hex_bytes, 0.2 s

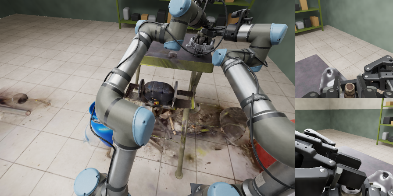R 329 259 758, -61 21 76, 78 0 63, 31. L 329 236 759, 70 39 60, 65 0 -76, 28. Camera 1331, 2 73 68, 100 -2 0

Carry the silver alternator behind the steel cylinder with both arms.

800805800800800800FE8801804803800800800FF7
